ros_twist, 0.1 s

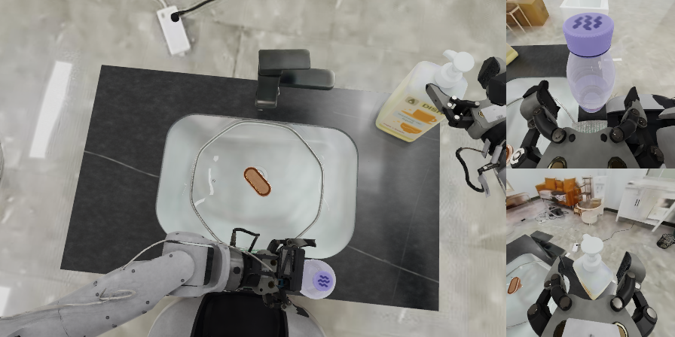R 567 -308 272, 85 49 -18, 50 -87 0, 102. L 207 -117 105, 0 -94 -34, -100 0 0, 120. Camera 231 -4 900, 21 2 -98, 11 -99 0

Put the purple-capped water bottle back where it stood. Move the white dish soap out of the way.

right_twist: {linear: {x: 0.017, y: 0.013, z: -0.006}, angular: {x: 0.00, y: 0.00, z: 0.00}}
right_gripper: {position: 0.103}
left_twist: {linear: {x: 0.000, y: -0.023, z: -0.008}, angular: {x: 0.00, y: 0.00, z: 0.00}}
left_gripper: {position: 0.121}
